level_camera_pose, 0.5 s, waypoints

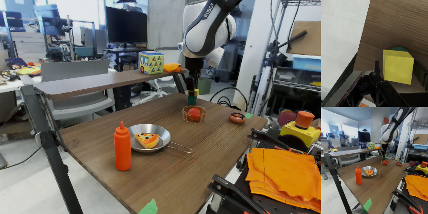R 160 230 777, 15 95 28, -36 31 -88, 55. Camera 293, 2 38 93, 100 -6 0
R540557444515595528464531412055

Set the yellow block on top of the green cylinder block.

R541554443513595529464532413055
